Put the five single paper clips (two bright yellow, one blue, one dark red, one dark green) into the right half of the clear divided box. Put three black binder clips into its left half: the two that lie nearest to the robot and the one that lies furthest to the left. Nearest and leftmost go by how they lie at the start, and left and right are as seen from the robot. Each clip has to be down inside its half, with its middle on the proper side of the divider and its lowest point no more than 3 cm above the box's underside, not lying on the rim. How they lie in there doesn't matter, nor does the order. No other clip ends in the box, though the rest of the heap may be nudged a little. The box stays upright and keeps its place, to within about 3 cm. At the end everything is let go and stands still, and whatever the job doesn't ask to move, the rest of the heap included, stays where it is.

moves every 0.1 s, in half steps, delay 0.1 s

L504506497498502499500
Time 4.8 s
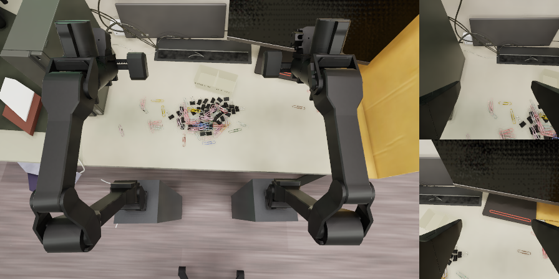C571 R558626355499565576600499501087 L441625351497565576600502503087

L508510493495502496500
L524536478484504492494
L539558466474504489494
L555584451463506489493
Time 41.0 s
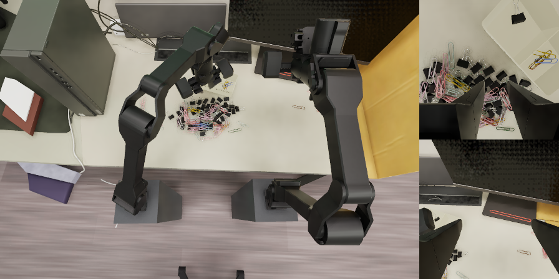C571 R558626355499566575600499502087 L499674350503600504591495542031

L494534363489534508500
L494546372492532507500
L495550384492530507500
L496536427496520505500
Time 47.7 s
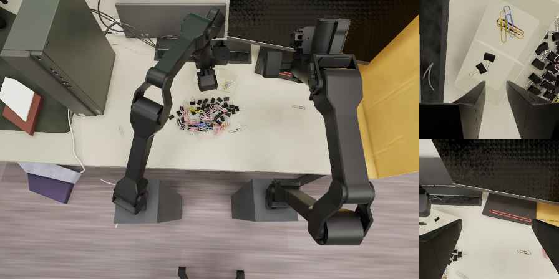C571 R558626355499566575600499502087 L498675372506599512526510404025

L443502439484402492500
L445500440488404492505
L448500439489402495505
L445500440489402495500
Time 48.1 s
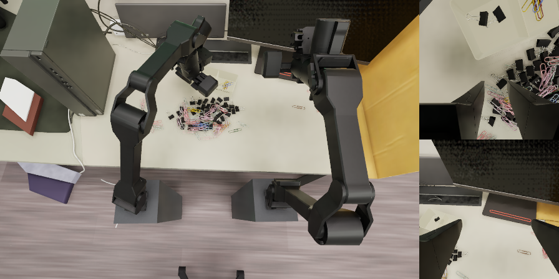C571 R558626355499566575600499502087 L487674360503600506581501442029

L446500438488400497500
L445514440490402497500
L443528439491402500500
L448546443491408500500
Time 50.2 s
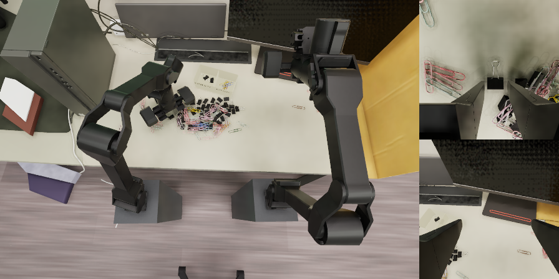C571 R558626355499566575600499502087 L468691338499600497582503556027

L500502500500500500473
L500500500500500500485
L498500499500500500486
L500488500500500500486
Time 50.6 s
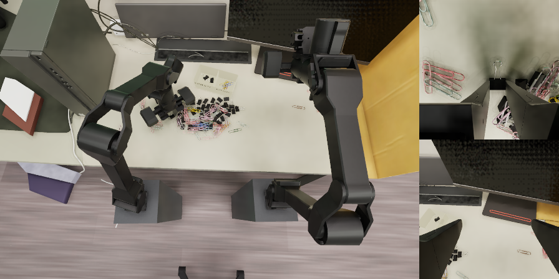C571 R558626355499566575600499502087 L467691338499600497582503556015

L500476500500500500486
L499464502
L500458500
L502472501
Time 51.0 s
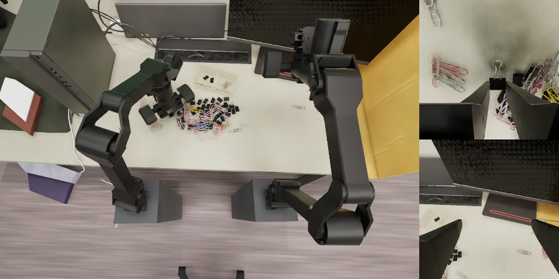C571 R558626355499566575600499502087 L467686338499600496582503557015

L500490500
hold
hold
L506490510500506500490
L514480518503512499490
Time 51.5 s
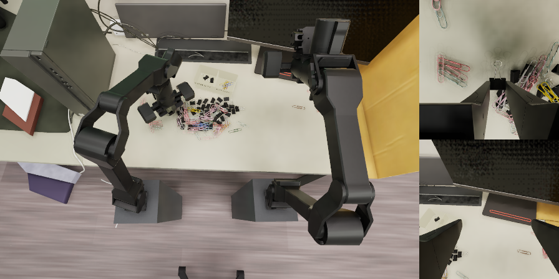C571 R558626355499566575600499502087 L468683339499600497583503556015

L542456552507534499490
L566438579513554497490
L586448602517570497490
L592468608519576498490
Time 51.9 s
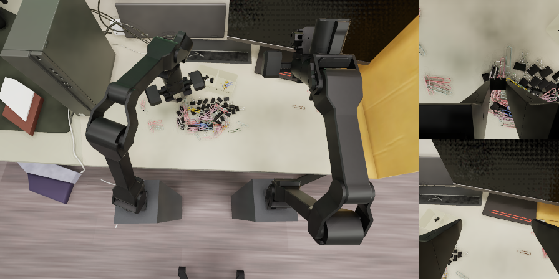C571 R558626355499566575600499502087 L477675351501600502595498532015

L589494608517574502490
L588506606519572503490
L564534578514554503490
L544552551511536501490
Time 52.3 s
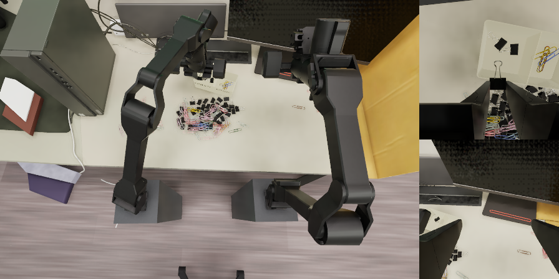C571 R558626355499566575600499502087 L495675371506599512598497482015

L520564523504516500490
L507566508
L499546502500500500514
L500526500499500502511
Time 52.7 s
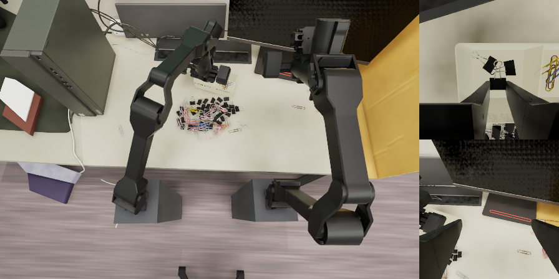C571 R558626355499566575600499502087 L499689376507599514595498470015

L501506503500500500510
L500502500500500500495
L500500500500500500506
hold
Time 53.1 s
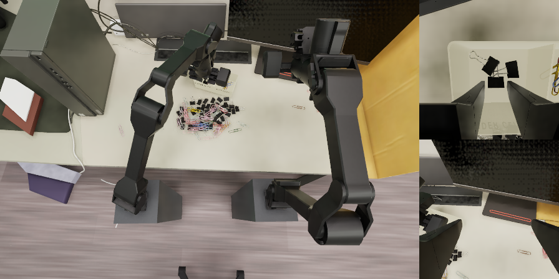C571 R558626355499566575600499502087 L499690376507599514595498470026

hold
hold
R497506496497496496500 L500490500
R494512495495492493500 L500482500
R480538481484474479493 L500448500
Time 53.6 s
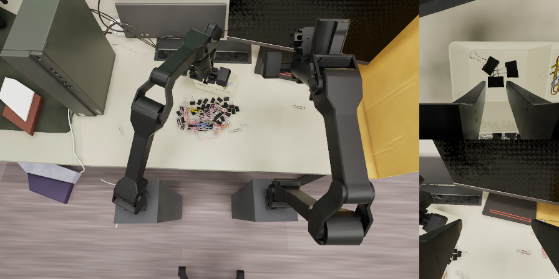C571 R558627355499566575600498503087 L499689376507599514595498470025

R468562471475458465493 L500418500
R458582459466440456493 L480398486504496497500
R453592455462430455495 L462394468506494496500
R450594453462422455491 L432396444509490495510
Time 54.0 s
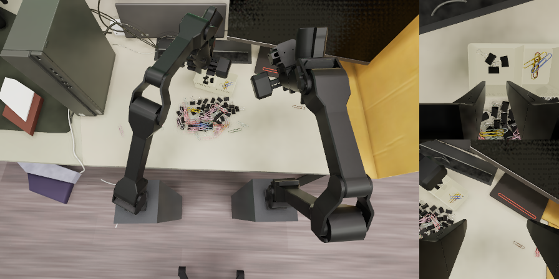C571 R550642347494582557587476543070 L495670373508598516596497472025

R450596453463420457500 L410398425512486495510
R451596454465418463490 L396426413513484495510
R452596452463416466500 L394450412515482496500
R452594452463414471489 L394480412515482496511
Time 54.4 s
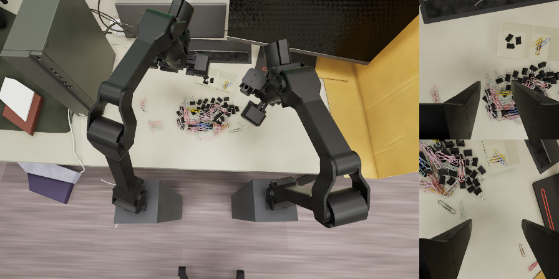C571 R539661338492595530541476588054 L476653357509596526598496482042

R450594453464412473500 L395494410517484497505
R454584457469420478491 L395502410515484501510
R460576463471428481500 L394500412516482503505
R477548475481456489500 L404498419515482505509
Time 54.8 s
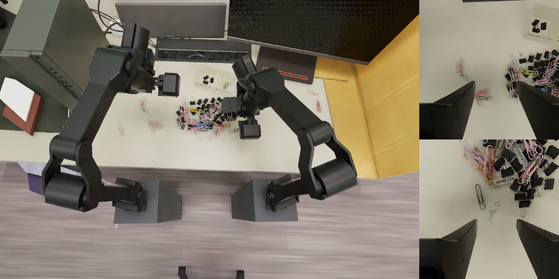C571 R531676330496600507490493599045 L458651342506593536600496493052

R486526487489476495500 L412500425514484507500
R497508496496492498500 L445500453509490504505
L470502474505496504500
L491500491
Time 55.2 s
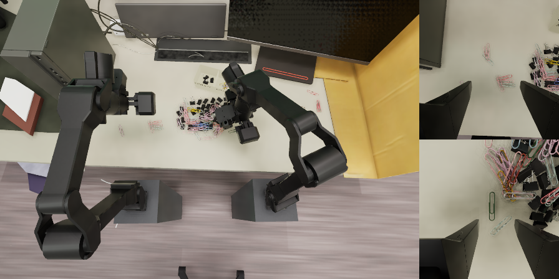C571 R528681328500600499474501596044 L443651329499590544600500502060

L495500497
hold
hold
R497514496500500500473
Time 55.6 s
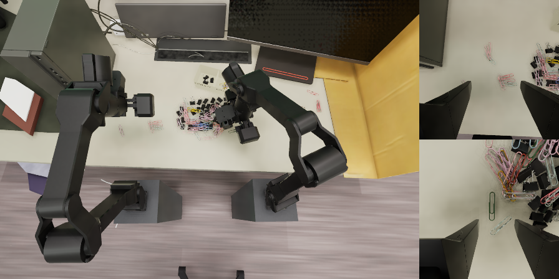C571 R528681328500600499474501596044 L442651329499590544600500501060

R495526493500500500473
R494538490500498500486
R493542492498498499508
R495536496
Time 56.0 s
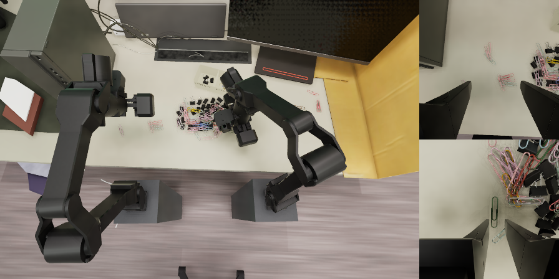C571 R527687327500600499473501596018 L442651329499590544600500501060

R499526497
R500516500
R501512498
R500506500500500500484
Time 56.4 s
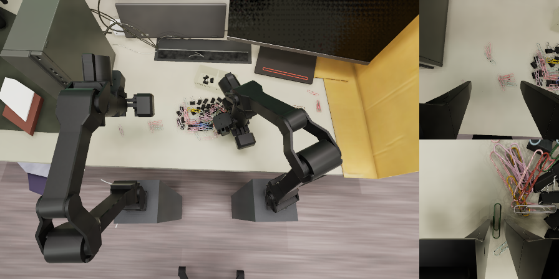C571 R527691326500600499472501596017 L442651329499590545600500501060

R501504498500500500484
R501502498500500500494
R501500498500500500495
R501488498500500500495
R501476498
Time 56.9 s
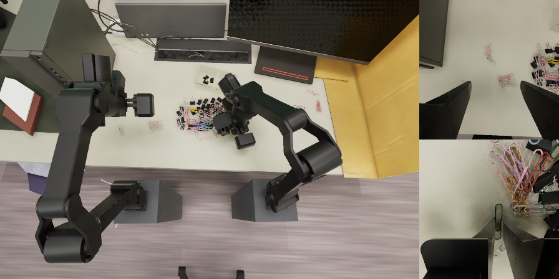C571 R527691326500600500472500596006 L442651329499590545600500501060

R499464502
R499456502
R500472500
R500490500
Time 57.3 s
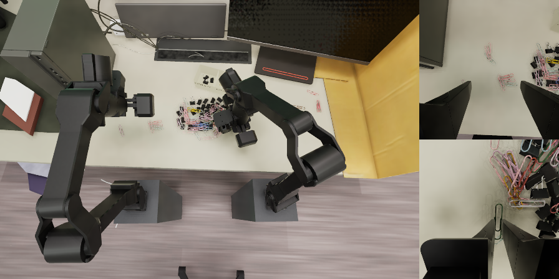C571 R527685326500600499472501596006 L442651329499590545600500501060

hold
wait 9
R498494508
R497488516
R490470548
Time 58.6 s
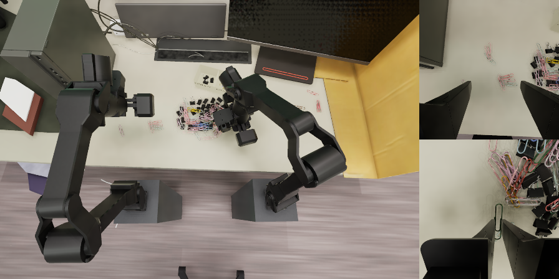C571 R527683327500600499473501596006 L442651329499590545600500501060

R484456574
R477454605
R476464617
R475482624498498499495
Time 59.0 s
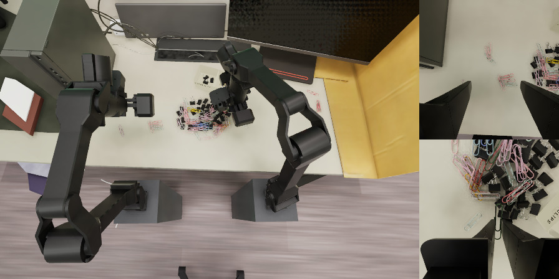C571 R523676343500600499473501596006 L442651329499590545600500501060

R475494624
R478500609
R480500595500498500495
R486500560
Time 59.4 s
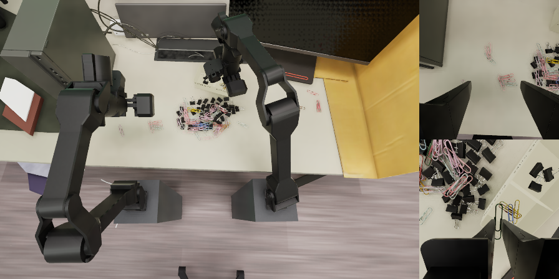C571 R518675369500600499472501596006 L442651329499590545600500501060

R494502530502498501495
R497502510
R498502504
hold
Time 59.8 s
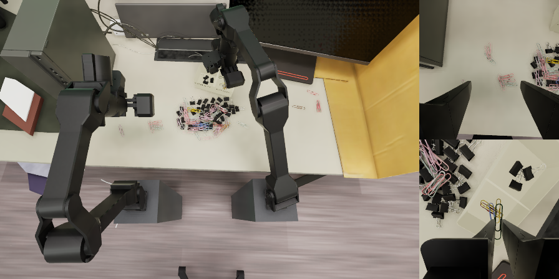C571 R517675373500600499471501596006 L442651329499590545600500501060

hold
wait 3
R499504502
R499508502
R499528502498502499495
